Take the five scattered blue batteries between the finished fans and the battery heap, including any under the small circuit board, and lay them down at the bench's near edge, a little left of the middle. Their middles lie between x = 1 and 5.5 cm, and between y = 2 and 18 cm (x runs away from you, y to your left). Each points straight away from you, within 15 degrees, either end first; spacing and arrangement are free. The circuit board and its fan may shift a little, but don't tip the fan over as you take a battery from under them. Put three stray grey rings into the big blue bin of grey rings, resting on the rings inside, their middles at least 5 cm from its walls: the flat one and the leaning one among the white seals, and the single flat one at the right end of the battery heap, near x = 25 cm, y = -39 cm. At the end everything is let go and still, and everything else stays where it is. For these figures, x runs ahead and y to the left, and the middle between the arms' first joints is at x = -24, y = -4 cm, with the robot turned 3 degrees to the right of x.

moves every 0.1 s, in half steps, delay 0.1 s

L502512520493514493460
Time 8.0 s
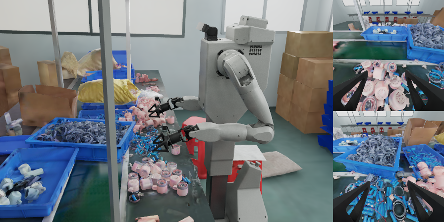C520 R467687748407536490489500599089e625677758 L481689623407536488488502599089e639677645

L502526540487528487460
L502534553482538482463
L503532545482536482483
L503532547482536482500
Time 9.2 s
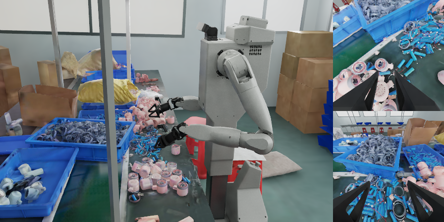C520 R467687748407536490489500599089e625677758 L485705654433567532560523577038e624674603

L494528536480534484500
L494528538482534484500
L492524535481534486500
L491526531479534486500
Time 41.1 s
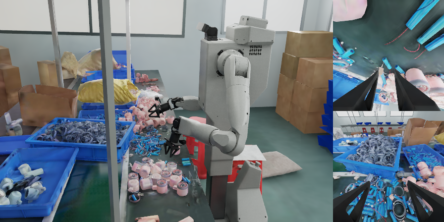C520 R467687748407536490489500599089e625677758 L502725659469594488566512426038e583664579

L494512501
L494512501
L498506502
hold
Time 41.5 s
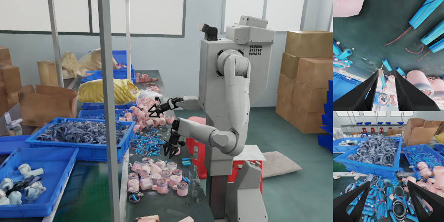C520 R467687748407536490489500599089e625677758 L501727659469594488567513426038e583664580

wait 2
L494514501
L488528503502502500500
L486538500
L488538497
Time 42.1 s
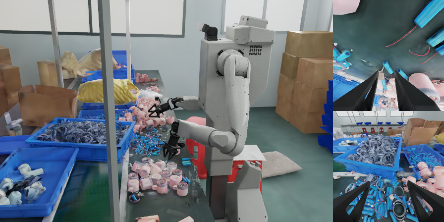C520 R467687748407536490489500599089e625677758 L499731659468594489566513426038e583665581

L490530497
L494522499
L496512502500500500478
L496508502500500500478
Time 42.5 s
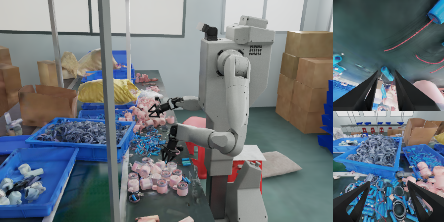C520 R467687748407536490489500599089e625677758 L498736659469594489566513426030e583666582

L498504500500500500478
L498502500500500500492
L498502500500500500494
L498502500500500500495
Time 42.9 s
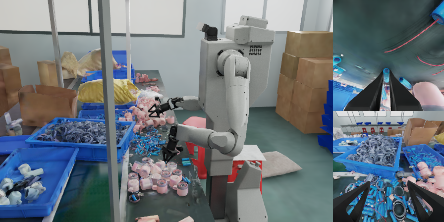C520 R467687748407536490489500599089e625677758 L498736659469594489566513426013e583666582

L498502500500500500495
L512498503
L527496507
L530482505
L527472507
L512442499
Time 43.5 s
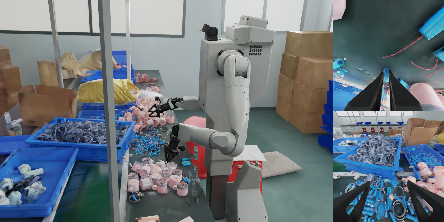C520 R467687748407536490489500599089e625677758 L503735661470595490565513425013e584666581

L502420496
L494440497
L490474497
L498496496
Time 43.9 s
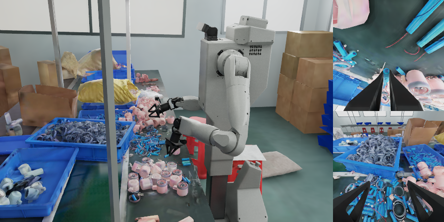C520 R467687748407536490489500599089e625677758 L502724661468594490565514425013e584664579

L502500496
hold
L502498498
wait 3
L524500486496512498490
L547500477494524497490
L564502467492530497490
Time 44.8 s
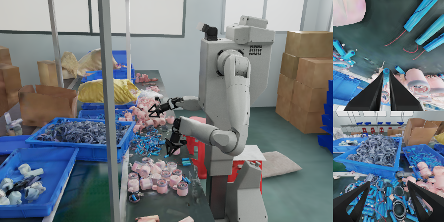C520 R467687748407536490489500599089e625677758 L506724659469595490560512421013e585661576

L567504461492528497490
L564500465494528497490
L562498464494528497490
L562500464492528497490
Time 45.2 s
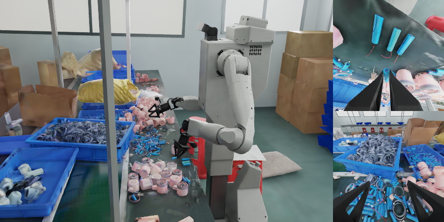C520 R467687748407536490489500599089e625677758 L519725653469595493544508410013e591653566

L564500465492528497490
L562510468494530497490
L560518468494530497490
L543538474494524497490
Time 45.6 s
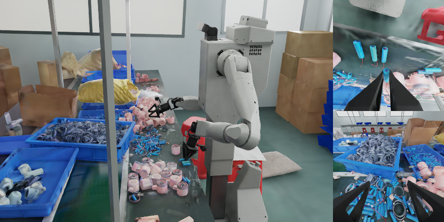C520 R467687748407536490489500599089e625677758 L531726648469595496525504403013e596644559

L528550483494518497490
L509546493496510498490
L502534502
L497522508
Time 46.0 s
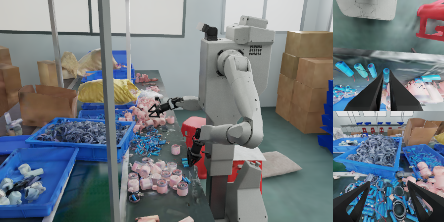C520 R467687748407536490489500599089e625677758 L534735644470595494517499401013e598642558

L497514508
L501508506502500500514
L501504506502500500510
L502502504502500500508
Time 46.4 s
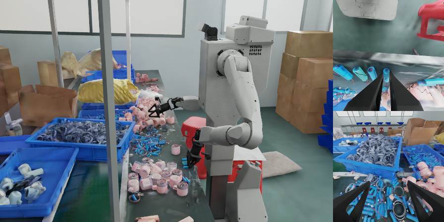C520 R467687748407536490489500599089e625677758 L534736645470595495517501401022e598643558

hold
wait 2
L500484502
L500466502
L498434500500484500500
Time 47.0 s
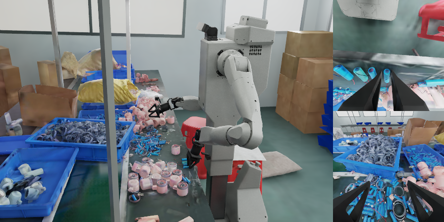C520 R467687748407536490489500599089e625677758 L535734646470595496517501401022e598643558

L496410496498466502500
L496438500500476502500e512500501
L503480506e512502503
L512506503
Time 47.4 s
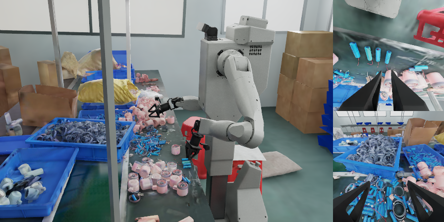C520 R467687748407536490489500599089e625677758 L533722645469595491531502405022e599642557

L508504501
hold
hold
hold
L484498502504486500512
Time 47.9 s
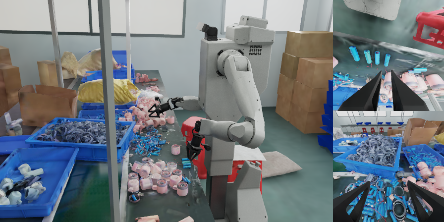C520 R467687748407536490489500599089e625677758 L535723645471595491531501405022e599643558

L469496507508470501512
L459496510510462503508
L461498512510464503500
L465500510510464501500
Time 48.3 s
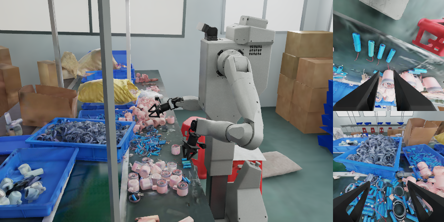C520 R467687748407536490489500599089e625677758 L528722646472595490551507414033e598646561

L465500508508464501500
L465498510508464501500
L462498512510464501500
L462498512510464503500
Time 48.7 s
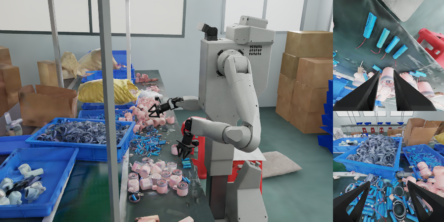C520 R467687748407536490489500599089e625677758 L520721647474596489571512431033e596652566

L463500510510464503500
L467500511510464501500
L467498511510464499500
L465500510510464501500
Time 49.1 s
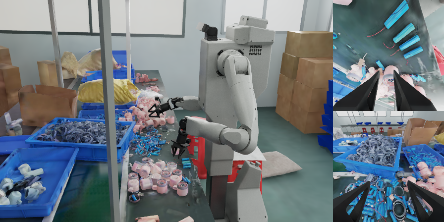C520 R467687748407536490489500599089e625677758 L513720648476596488586516452033e594658571

L462502512510464501500
L471506509508464501500
L475510507508464501500
L481514506506474501500
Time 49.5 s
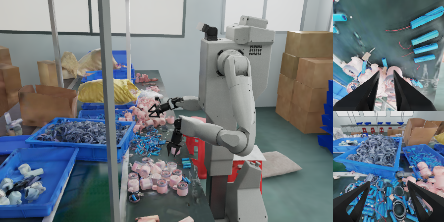C520 R467687748407536490489500599089e625677758 L505720649477597488595520476033e593663577

L487518505504484500500e513524532
L494518501502494500500e517520526
L500518502
L504518502
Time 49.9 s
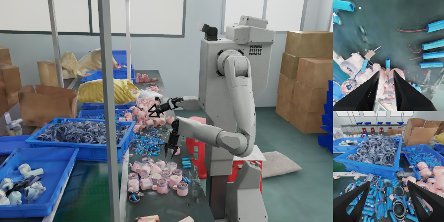C520 R467687748407536490489500599089e625677758 L503723649478597488596520483033e594666582

L498516500
L496514500
L496514500e510512517
L498508500e510510515
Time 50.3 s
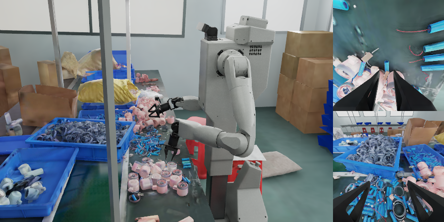C520 R467687748407536490489500599089e625677758 L503726649478597488596520483033e595667583

L504506504
L506504505
hold
hold
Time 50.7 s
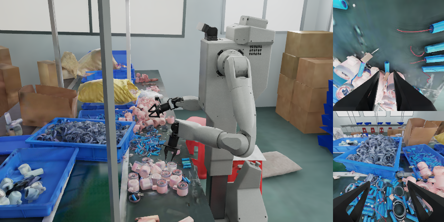C520 R467687748407536490489500599089e625677758 L502726649478597488596520483033e596669585

L498516500500496500500
L494530499500494500500
L496526500
L496522500
L494520497e512512519
